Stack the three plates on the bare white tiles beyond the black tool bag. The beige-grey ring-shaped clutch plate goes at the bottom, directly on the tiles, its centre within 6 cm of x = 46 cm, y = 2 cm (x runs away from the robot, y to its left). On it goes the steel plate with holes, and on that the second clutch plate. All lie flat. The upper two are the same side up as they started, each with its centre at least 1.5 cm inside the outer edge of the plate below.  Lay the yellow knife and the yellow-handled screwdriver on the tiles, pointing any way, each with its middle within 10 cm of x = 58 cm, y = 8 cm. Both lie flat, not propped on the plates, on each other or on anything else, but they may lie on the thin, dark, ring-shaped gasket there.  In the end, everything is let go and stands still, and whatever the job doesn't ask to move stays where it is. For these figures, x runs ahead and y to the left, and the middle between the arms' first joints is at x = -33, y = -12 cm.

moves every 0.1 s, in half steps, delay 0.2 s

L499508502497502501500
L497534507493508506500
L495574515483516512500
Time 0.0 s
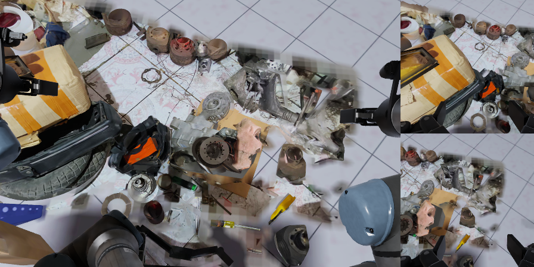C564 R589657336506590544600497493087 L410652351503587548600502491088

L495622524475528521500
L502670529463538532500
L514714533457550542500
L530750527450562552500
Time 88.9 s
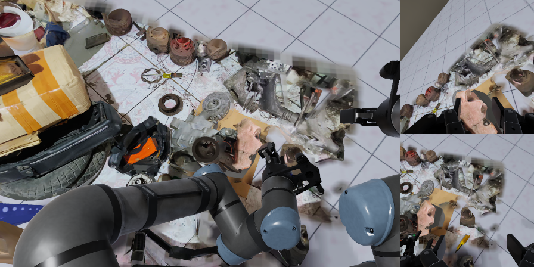C564 R589657336506590544600497493087 L556715339519562576558555440048

L598722507463498481500
L599766499455496477500
L570700497468496483500
L570748486458496481500
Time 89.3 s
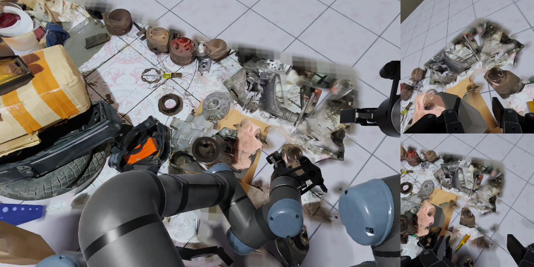C564 R589657336506590544600497493087 L567740340524571566562541433048

L567788474453494478500
L551738475460494482500
L543762465456492482500
L529758456456492482500
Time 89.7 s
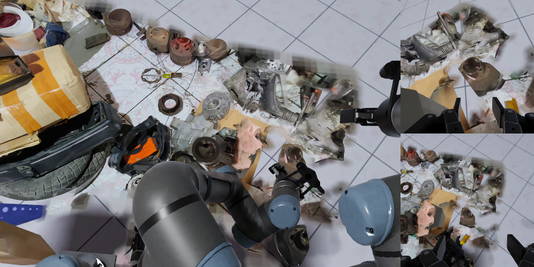C564 R589657336506590544600497493087 L576773337530580552567522429048

L519702463465492486500
L511688461466492487500
L506644468476494491500
L502600477483496494500
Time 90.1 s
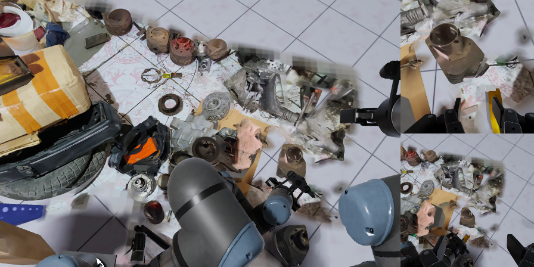C564 R589657336506590544600497493087 L579797333534585541569507428048

L500564485488498497500
L499534493495498498500
L499518497
L500510500
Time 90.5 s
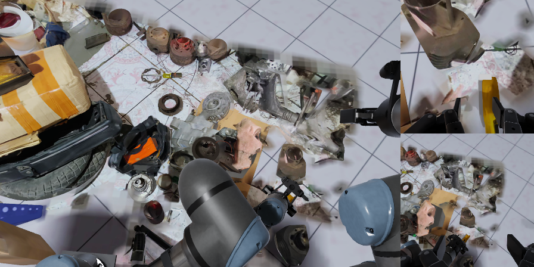C564 R589657336506590544600497493087 L579809330535587536571501429048

L500506500
hold
hold
hold
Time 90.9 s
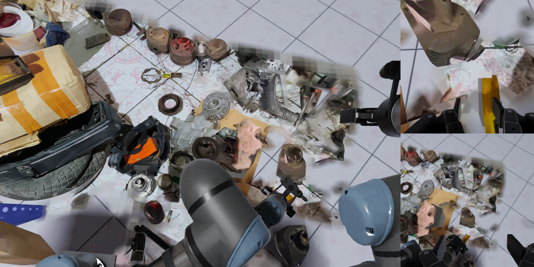C564 R589657336506590544600497493087 L579810330535586536571500430048

hold
hold
L511502501500500500512
L520508500501500498512
L529512498501500498512
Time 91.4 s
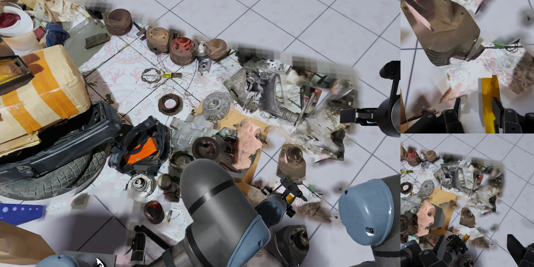C564 R589657336506590544600497493087 L580810330535586536571500430048

L535516496503500497512
L537520497
L537522497503500497500
L532528497
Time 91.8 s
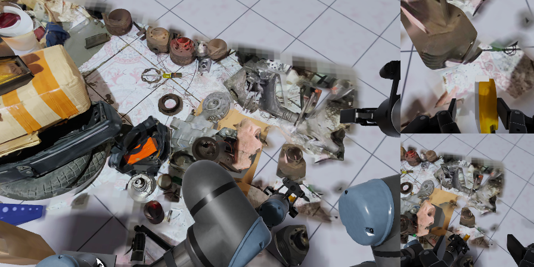C564 R589657336506590544600497493087 L583811330536586537571500430061

L525532498
L517528497
L510528498
L505528498
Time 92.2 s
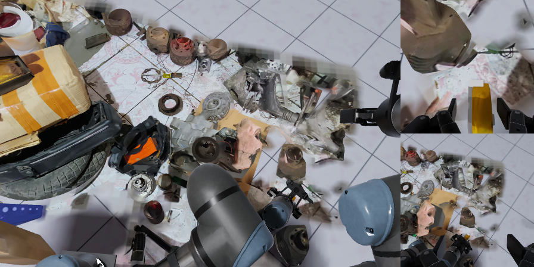C564 R589657336506590544600497493087 L587815330537585537571500430061

L503526499
L501520498
L501514498
L501508498500500500460
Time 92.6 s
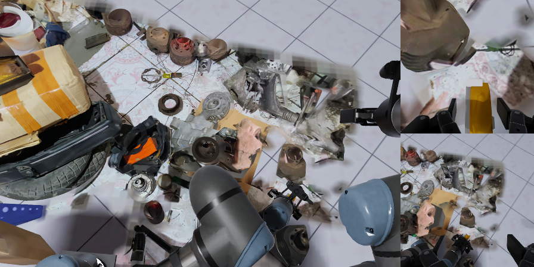C564 R589657336506590544600497493087 L587818330537585537571500430061

L501504498500500500460
L500502500500500500460
hold
L500500500500502500460
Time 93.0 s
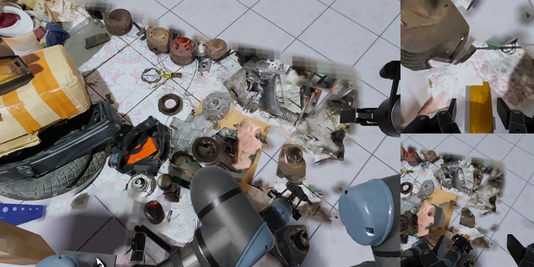C564 R589657336506590544600497493087 L587819330537585537571500430048

L500500500500502500463
L500500500500502500463
L500500500500500500463
hold
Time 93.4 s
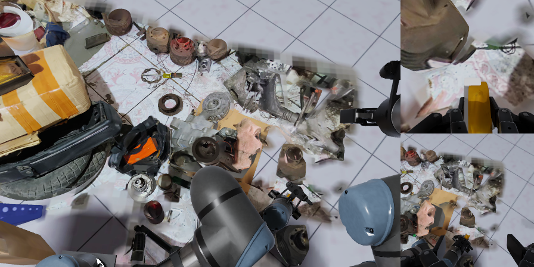C564 R589657336506590544600497493087 L587819330537585537571500429038

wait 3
L496490500
L494480499
L489474499
L484466501
L480464504
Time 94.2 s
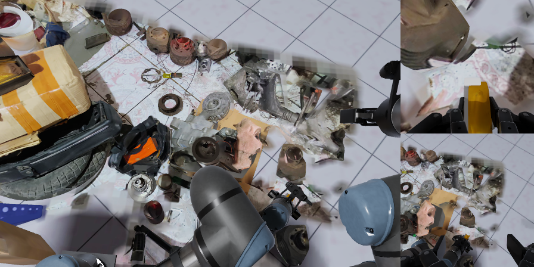C564 R589657336506590544600497493087 L587818330537585537571500430038

L477464503
L483470503
L490478502
L495486502
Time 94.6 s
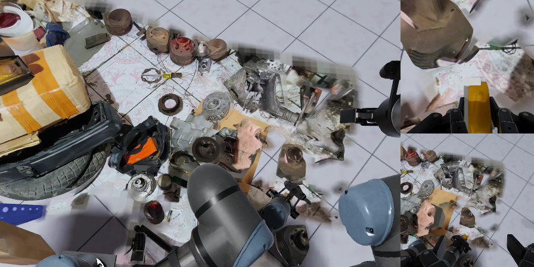C564 R589657336506590544600497493087 L584814330537585537571500430038

L499490502
L501492503
L502494501
L502494501
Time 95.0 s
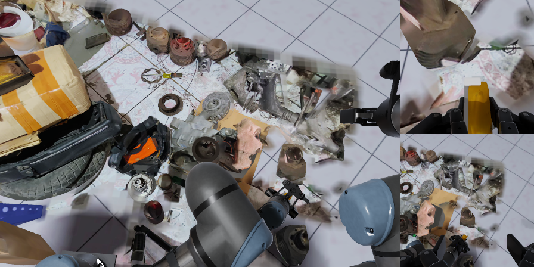C564 R589657336506590544600497493087 L583813330537585537571500430038

L502496501
hold
hold
hold
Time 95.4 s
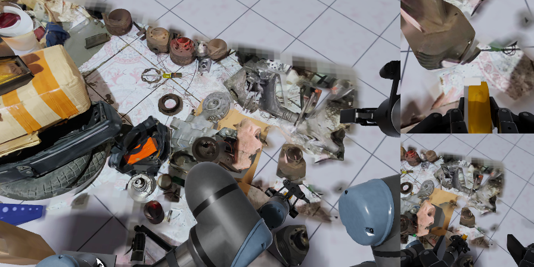C564 R589657336506590544600497493087 L583813330537585537571500430038

hold
L497496501
L493480501500496504490
L484454501498490508490
L470424499496482514490
L454392494496474518490
L435362488496468523490
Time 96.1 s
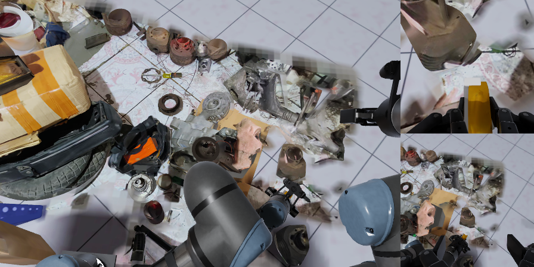C564 R589657336506590544600497493087 L582809331535586538573501431038

L414336481496464527490
L390314472499460530490
L365298463500458533490
L343290454504456535490
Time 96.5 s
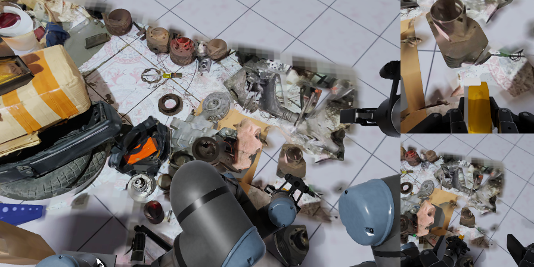C564 R589657336506590544600497493087 L573789329519589541582509443038

L372338461505466527490
L359338457507468527490
L348340452510470527490
L331334447511468529490
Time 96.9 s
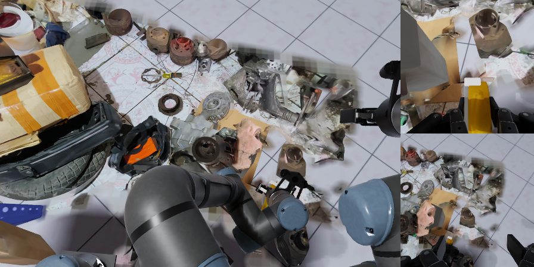C564 R589657336506590544600497493087 L556767324501590544588520457038

L321334444513470528490
L325346446514472526490
L338366450515476525490
L363394457513480519490
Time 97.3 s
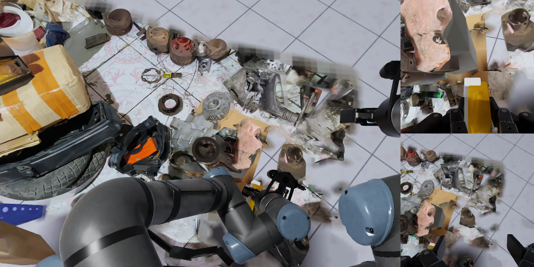C564 R589657336506590544600497493087 L536747318485587547590532470038

L398424469510486516490
L433452478507492510490
L462474487504496506490
L479486493
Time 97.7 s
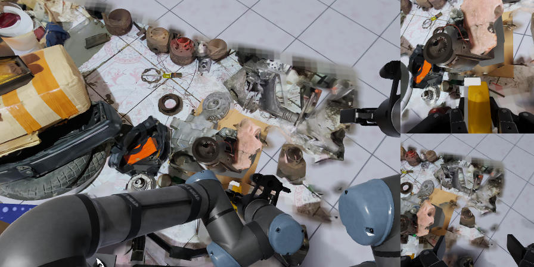C564 R589657336506590544600497493087 L523737314476583550589539477038

L491494496
L495498498
hold
hold
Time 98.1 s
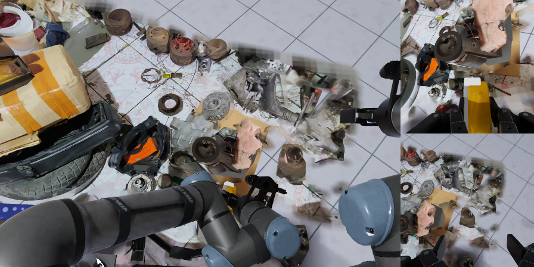C564 R589657336506590544600497493087 L521735313475583550589540478038

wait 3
L494500517499494502490
L479502561493482506490
L450502620487462514490
L411500679477440520490
L366496725470422526490
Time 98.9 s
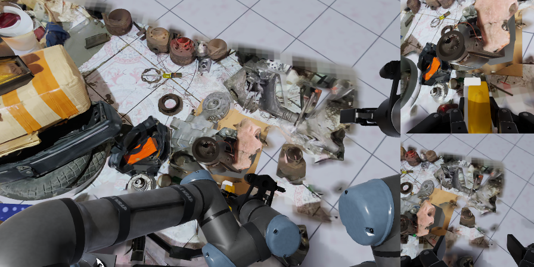C564 R589657336506590544600497493087 L519735317471583548589542481038

L385496685475436521490
L353490690471430520490
L336486680469430519490
L329484668470430517490
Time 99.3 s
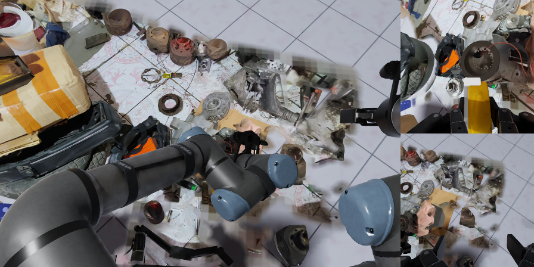C564 R589657336506590544600497493087 L505735341452583528587550502038

L348484635474440513490
L390488591481458509490
L432492552489474506490
L465496528495486502490
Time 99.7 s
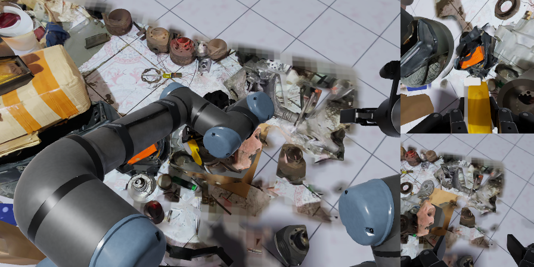C564 R589657336506590544600497493087 L486733360442581504581556518038

L485500513497494501490
L494500508
L498502504
hold
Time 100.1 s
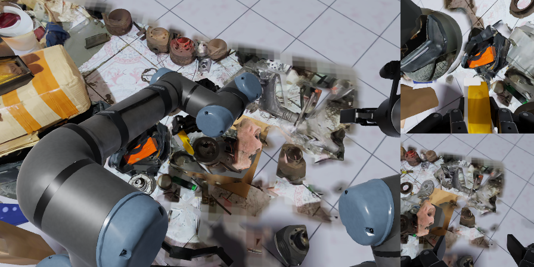C564 R589657336506590544600497493087 L482732363441581499579558521038

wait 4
L502502510503498499490
L506510536507490499490
L509522577514478498490
L511540626521462497490
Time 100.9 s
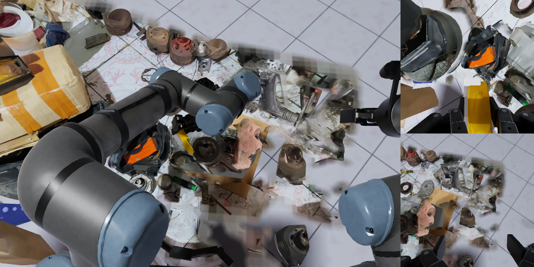C564 R589657336506590544600497493087 L482733365441581499579557523038

L508564675530446496490
L499590719537432495490
L485618755544420496490
L481598705537436497490
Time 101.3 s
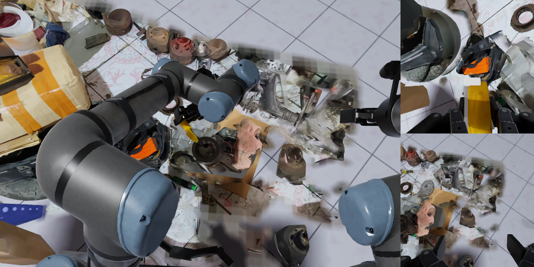C564 R589657336506590544600497493087 L484740384443582496573552544038

L464620719540430499490
L443644729543422498490
L449618683536438499490
L427646698540428499490
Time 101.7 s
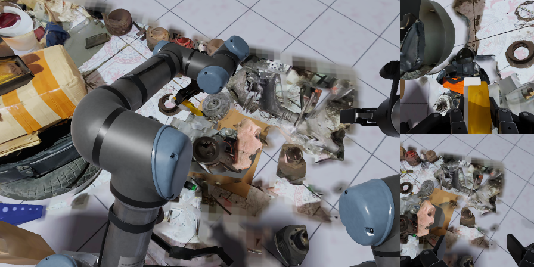C564 R589657336506590544600497493087 L480754411446584494556542572038

L406668701542422499490
L419638659533436500490
L399660663538430500490
L384672653539426500490
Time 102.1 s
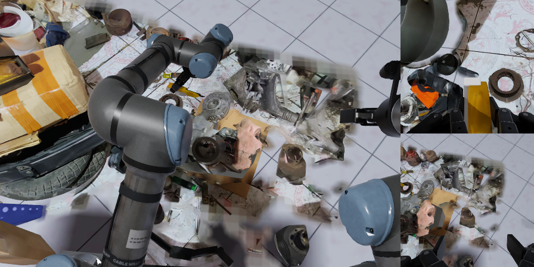C564 R589657336506590544600497493087 L471772434448585492531528591038

L404638619530442501490
L391650613532438502490
L386650600532438502490
L385650588530440501490
